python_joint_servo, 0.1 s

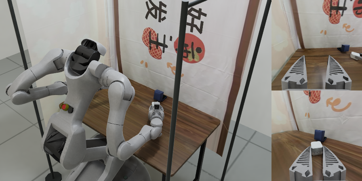R joints -84 -12 3 -117 3 -6 34, 460 -97 30, 77 57 -28, 59 -81 0, 49. L joints 124 14 -11 -153 -16 11 5, 353 256 129, 93 -5 -37, -6 -100 -1, 99. Camera -836 -997 1244, 63 53 -56, 64 -77 0
right.servo_j([-1.470, -0.214, 0.059, -2.038, 0.057, -0.109, 0.590])
right.gripper.move(0.049)
left.servo_j([2.158, 0.241, -0.190, -2.679, -0.279, 0.200, 0.083])
left.gripper.move(0.099)

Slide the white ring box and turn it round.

right.servo_j([-1.395, -0.300, 0.045, -1.979, 0.096, -0.093, 0.739])
right.gripper.move(0.043)
left.gripper.move(0.101)
